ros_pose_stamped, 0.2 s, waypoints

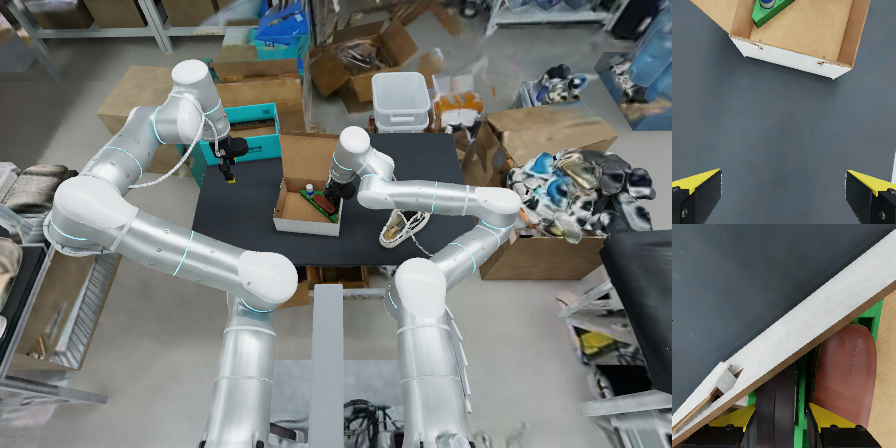R 780 28 73, 20 20 -96, -71 71 0, 32. L 739 392 270, 0 0 -100, -99 -12 0, 85. Camera -117 -18 1266, 53 2 -85, 0 -100 -2
right_pose: {position: {x: 0.7803, y: 0.0277, z: 0.0726}, orientation: {x: -0.378, y: 0.915, z: 0.056, w: 0.131}}
right_gripper: {position: 0.0322}
left_pose: {position: {x: 0.7388, y: 0.3923, z: 0.2700}, orientation: {x: -0.749, y: 0.663, z: 0.001, w: 0.002}}
left_gripper: {position: 0.0849}

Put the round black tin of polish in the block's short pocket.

right_pose: {position: {x: 0.7783, y: 0.0256, z: 0.0834}, orientation: {x: -0.378, y: 0.915, z: 0.054, w: 0.130}}
right_gripper: {position: 0.0311}
left_pose: {position: {x: 0.7388, y: 0.3924, z: 0.2700}, orientation: {x: -0.749, y: 0.662, z: 0.001, w: 0.001}}
left_gripper: {position: 0.0851}
